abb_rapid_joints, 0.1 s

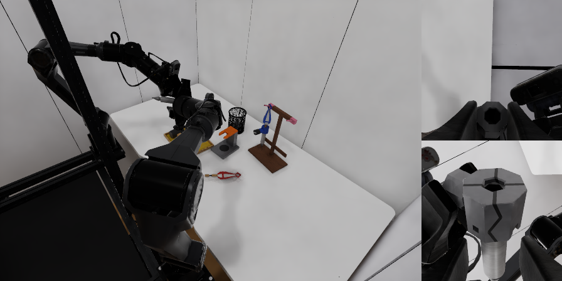R joints 37 77 -56 79 46 19, 190 34 325, 6 95 -32, -42 -26 -87, 36. L joints -24 65 -53 -64 44 -2, 238 49 325, 34 -85 -41, 0 -44 90, 20. Camera -83 -512 696, 46 59 -67, 79 -61 0
T_ROB_R: MoveAbsJ [37.4,77.0,-55.9,78.6,45.7,18.6], vmax, fine, tool0;
T_ROB_R: g_MoveTo 36.3;
T_ROB_L: MoveAbsJ [-24.1,64.6,-52.7,-64.2,44.5,-2.1], vmax, fine, tool0;
T_ROB_L: g_MoveTo 19.7;

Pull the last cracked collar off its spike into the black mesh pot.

T_ROB_R: MoveAbsJ [39.0,78.1,-56.2,79.8,43.7,16.9], vmax, fine, tool0;
T_ROB_R: g_MoveTo 36.8;
T_ROB_L: g_MoveTo 0.0;
